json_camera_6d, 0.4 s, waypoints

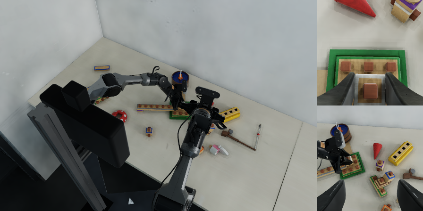R 172 8 1007, 21 -21 96, 93 34 -13, 58. L 127 -9 1409, 55 53 64, -6 79 -61, 31. Camera 1176, -1 -61 -79
{"right": {"position": [0.172, 0.008, 1.007], "rotation": [0.303, -0.915, -0.265, 0.930, 0.345, -0.127], "gripper": 0.058}, "left": {"position": [0.127, -0.009, 1.409], "rotation": [0.831, -0.301, -0.467, -0.055, 0.791, -0.609], "gripper": 0.031}}

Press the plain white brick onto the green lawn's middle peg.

{"right": {"position": [0.172, 0.008, 1.006], "rotation": [0.300, -0.913, -0.277, 0.927, 0.347, -0.139], "gripper": 0.058}, "left": {"position": [0.126, -0.002, 1.413], "rotation": [0.838, -0.301, -0.456, -0.050, 0.789, -0.613], "gripper": 0.000}}
